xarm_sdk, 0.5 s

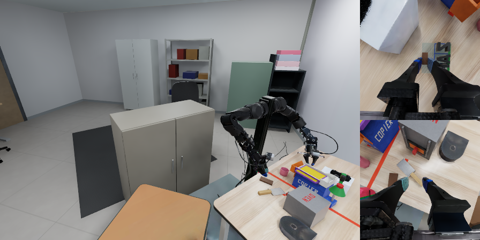R 205 -221 150, 60 25 -76, 38 -92 0, 30. L 280 261 44, 33 -47 -82, -82 -57 0, 12. Camera 590 -1112 843, -76 52 -39, 56 83 0
right.set_servo_cartesian([205.0, -221.3, 150.2, -179.7, -40.8, 22.2])
right.set_gripper_position(273)
left.set_servo_cartesian([280.1, 260.5, 43.8, -179.9, -35.4, -55.3])
left.set_gripper_position(106)

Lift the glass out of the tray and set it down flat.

right.set_servo_cartesian([204.9, -221.2, 150.2, -179.7, -40.8, 22.2])
right.set_gripper_position(272)
left.set_servo_cartesian([281.9, 264.3, 31.2, -180.0, -35.3, -55.5])
left.set_gripper_position(0)
